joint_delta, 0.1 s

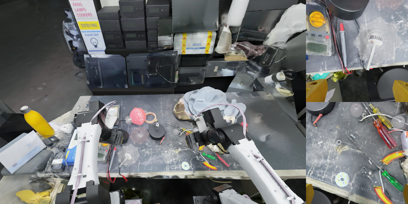R joints 14 60 62 -63 -2 -2, 240 -162 221, 46 16 -87, 30 -95 -1, 87. L joints 9 75 79 -82 4 19, 245 258 232, 23 -4 -97, -18 -98 0, 65. Camera -114 49 842, 70 0 -71, -3 -100 -3

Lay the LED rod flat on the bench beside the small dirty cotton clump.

R631489391595544572495 L472511421524471554486
